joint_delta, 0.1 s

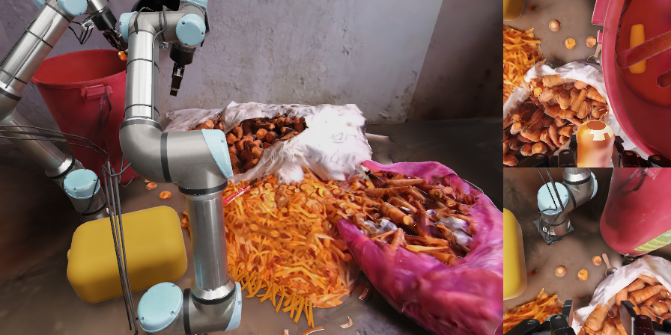R joints -33 -110 -39 -112 110 -268, 373 177 548, -20 30 -93, 57 81 14, 53. L joints 95 -110 71 -70 -96 -2, 332 459 609, 34 -7 -94, -10 99 -11, 37. Camera -88 -784 982, 52 61 -61, 76 -65 0

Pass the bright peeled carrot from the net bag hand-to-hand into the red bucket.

R500500500500500500499 L651551399561529491463
